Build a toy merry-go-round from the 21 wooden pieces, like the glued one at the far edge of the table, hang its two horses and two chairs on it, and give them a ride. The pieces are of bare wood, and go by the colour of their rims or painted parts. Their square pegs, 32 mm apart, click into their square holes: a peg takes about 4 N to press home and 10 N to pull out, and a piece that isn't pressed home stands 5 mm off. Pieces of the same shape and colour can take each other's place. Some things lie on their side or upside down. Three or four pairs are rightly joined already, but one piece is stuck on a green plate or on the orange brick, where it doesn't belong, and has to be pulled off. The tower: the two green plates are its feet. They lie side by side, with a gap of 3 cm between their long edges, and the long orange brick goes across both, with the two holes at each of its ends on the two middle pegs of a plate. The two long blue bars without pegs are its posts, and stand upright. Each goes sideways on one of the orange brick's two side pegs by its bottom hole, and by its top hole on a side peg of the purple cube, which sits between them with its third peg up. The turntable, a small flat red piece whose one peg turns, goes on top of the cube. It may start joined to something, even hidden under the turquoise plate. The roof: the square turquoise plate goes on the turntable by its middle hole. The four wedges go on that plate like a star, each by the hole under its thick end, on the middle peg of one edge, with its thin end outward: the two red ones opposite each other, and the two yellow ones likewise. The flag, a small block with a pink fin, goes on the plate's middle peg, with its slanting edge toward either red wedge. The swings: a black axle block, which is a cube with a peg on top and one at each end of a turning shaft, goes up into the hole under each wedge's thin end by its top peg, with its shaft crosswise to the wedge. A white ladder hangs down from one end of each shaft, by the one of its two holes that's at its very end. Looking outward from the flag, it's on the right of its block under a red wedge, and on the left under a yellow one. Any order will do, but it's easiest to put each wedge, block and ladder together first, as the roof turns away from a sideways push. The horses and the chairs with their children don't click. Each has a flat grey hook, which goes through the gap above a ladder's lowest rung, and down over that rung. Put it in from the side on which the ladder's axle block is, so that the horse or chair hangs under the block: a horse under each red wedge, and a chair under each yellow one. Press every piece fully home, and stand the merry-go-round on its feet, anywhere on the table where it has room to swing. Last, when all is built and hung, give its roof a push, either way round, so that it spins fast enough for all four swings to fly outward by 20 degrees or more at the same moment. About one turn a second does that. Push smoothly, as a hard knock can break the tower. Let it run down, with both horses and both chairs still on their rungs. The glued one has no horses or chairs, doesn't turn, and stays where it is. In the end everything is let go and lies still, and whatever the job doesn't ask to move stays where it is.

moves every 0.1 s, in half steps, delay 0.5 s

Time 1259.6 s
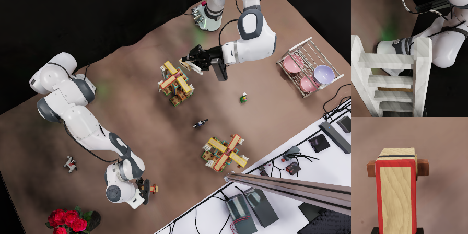C577 R448816217520598494494495400031e385700316 L505705360409542504460411523032e563668476

R503428581481472498490 L519484493538490514490
R500434576484474499490 L519486493535490512490
R503430581481472498490 L519486493537490511490
R504426583481472498490 L519486493539490512490
R503434577481474498490 L517486494535490512490
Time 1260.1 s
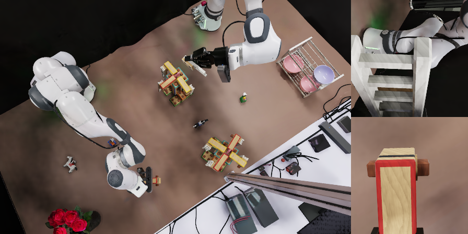C577 R453805227521597488506486401031e382689325 L508703360407535507465406500032e564669474

R504432583481472498490 L519486493536490513490
R504428585481472498490 L520486495538490514490
R503434577483474497490 L518490496536490513490
R504430580483474497490 L519490497538490514490
R505428582482474496490 L520490499540488513490
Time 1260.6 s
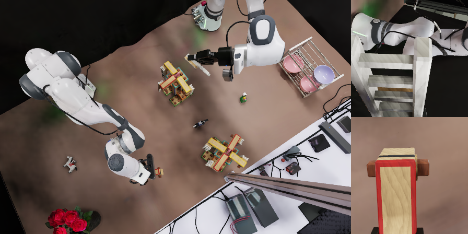C577 R457795238523595481519477405031e378681334 L510699361404527508472407477032e565670473

R504434576482478496490 L518492500538490513490
R507432581482476496490 L518490500538488513490
R507428586482476496490 L519488502540488513490
R506434580484478495490 L517490503536490513490
R508430583484476495490 L519488506538488514490
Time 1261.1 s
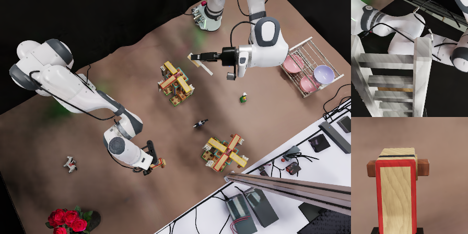C577 R461785248526593476533468411031e372674342 L513696360402519508479413456032e566670472

R509428585484474495490 L520486508541488515490
R507436577486476494490 L518488509538488513490
R510432582484476495490 L520486513538488513490
R512430586483474493490 L520482513540486513490
R510436582484476495490 L518482513538488513490
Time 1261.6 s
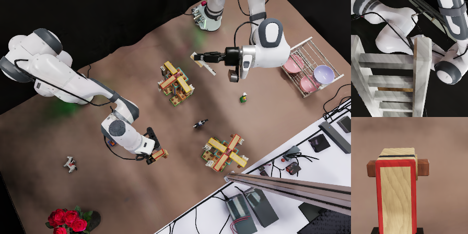C577 R466775259529591470544459420031e365669348 L516694360401512506487423437032e567670472

R513432589483474493490 L518484513538488513490
R514428591483472493490 L518484513540486513490
R511436584486474494490 L517486512538488513490
R511432589484474495490 L517488512538486513490
R512430590482472496490 L519486511540486513490
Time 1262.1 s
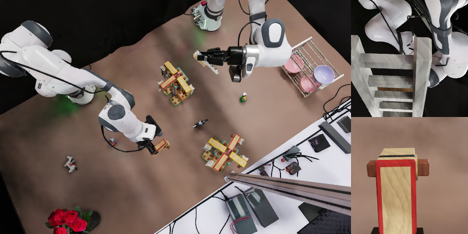C577 R469766268533588466553453429031e358666352 L518692360400505502495437422032e568670473

R508436583484476495490 L516488510535486512490
R508434588485474496490 L515490508532486511490
R507432590483474497490 L513494504531486509490
R503438581483474497490 L511496504526486507490
R503434586483474497490 L495502498518488504490
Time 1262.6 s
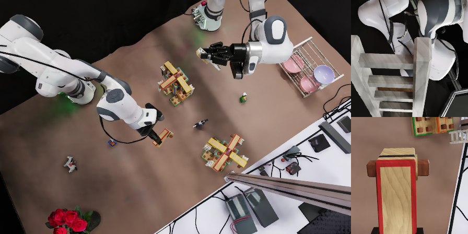C577 R475754280539584462562445443031e351664356 L521688361400498497503458409032e568668477

R504432588481472498490 L482508496513490503490
R500438580484474499490 L477510494508492503490
R503436586482472500490 L459514489508492503490
R504432585480470501490 L449516487505492502490
R503438577480472501490 L449516487505494502490
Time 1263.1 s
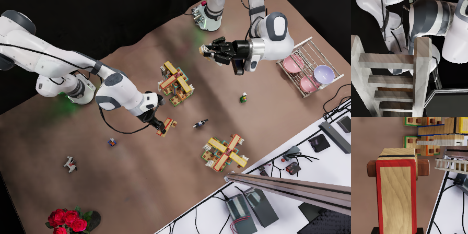C577 R480744291546579460567440457031e345663359 L524686362400494493509474404032e568667481

R506432580478472500490 L453516490504494500490
R509428581476470501490 L461516488504494500490
R507432572478472500490 L470514488504492500490
R509430576478472500490 L475514490503492501490
R510426578478470500490 L478514491503492501490
